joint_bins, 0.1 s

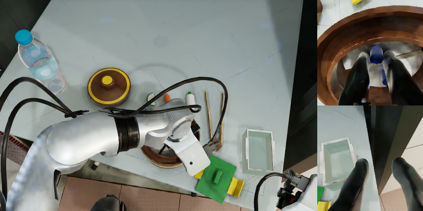R joints 38 -55 -24 -44 74 27 -39, 230 -300 109, 82 -32 -47, -36 -93 0, 25. L joints -91 10 -92 29 -11 14 -66, 297 -48 61, 7 -4 -100, -62 78 -7, 15. Camera 88 -32 681, 43 5 -90, 11 -99 0

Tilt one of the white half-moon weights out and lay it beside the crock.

128 128 128 128 128 128 128 94 127 130 129 124 128 131 129 0
